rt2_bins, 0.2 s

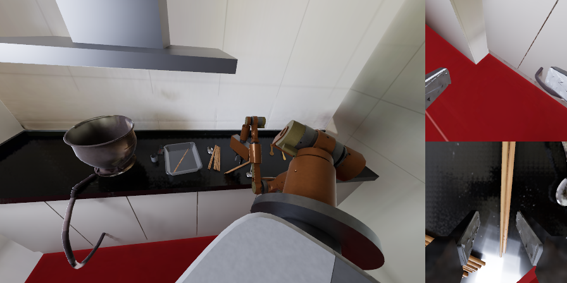R 408 -668 55, -1 1 -100, -97 23 1, 33. L 667 448 -88, 76 -2 -65, 1 -100 3, 84. Base. Head -47 38. Camera 101 -40 681, 52 -61 -59, -72 -69 7

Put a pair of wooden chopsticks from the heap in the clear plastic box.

0 118 121 124 128 128 123 154 128 128 128 128 128 128 1 128 128 128 128 128
